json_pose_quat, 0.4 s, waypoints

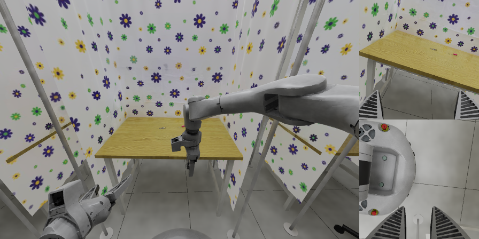R 380 -28 54, 0 0 -100, 99 15 0, 42. L 209 266 170, 92 2 -38, 13 -95 28, 119. Base. Camera -122 22 594, 90 1 -44, 1 -100 1
{"right": {"position": [0.380, -0.028, 0.054], "rotation": [0.000, -0.652, -0.759, 0.000], "gripper": 0.042}, "left": {"position": [0.209, 0.266, 0.170], "rotation": [0.080, 0.821, 0.134, 0.550], "gripper": 0.119}, "base": [0.000, 0.000, 0.000]}

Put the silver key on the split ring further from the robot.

{"right": {"rotation": [0.001, -0.651, -0.759, 0.000]}, "base": [0.019, 0.005, 0.003]}
